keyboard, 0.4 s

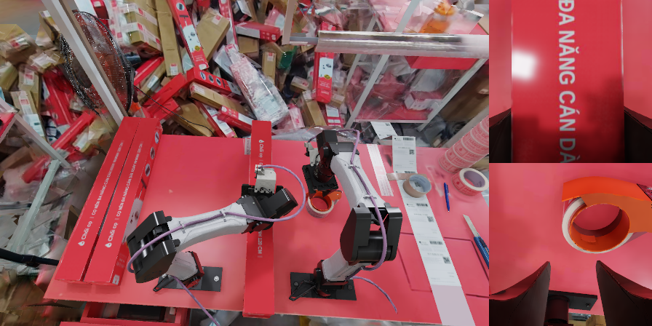R 265 791 393, -2 99 13, 99 0 16, 47. L 62 787 361, 3 64 77, 100 1 -5, 79. Camera 913, 1 83 55, 100 -1 0

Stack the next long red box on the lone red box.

R> x1 L> f1 s1 z8
